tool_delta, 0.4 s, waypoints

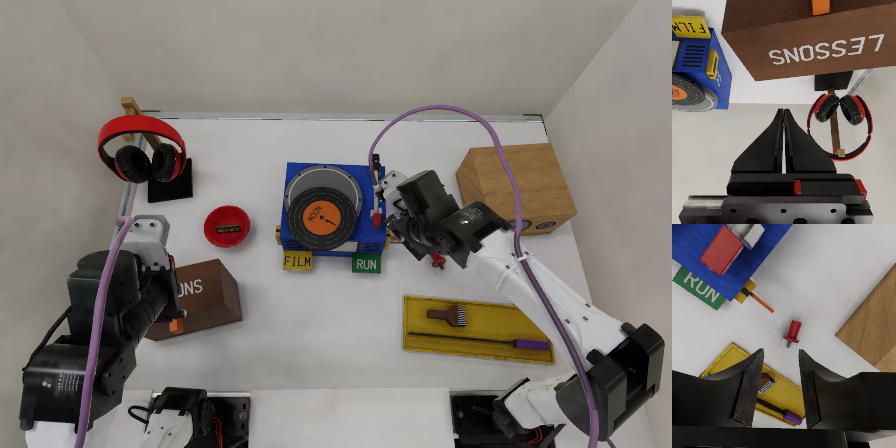R 185 731 299, -9 88 46, 72 -26 65, 36. L -253 629 167, -1 71 70, -100 1 -2, 0. Camera 887, 2 91 41, 100 -2 0

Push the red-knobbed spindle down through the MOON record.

R448542525519449553499 L500500499500500499500
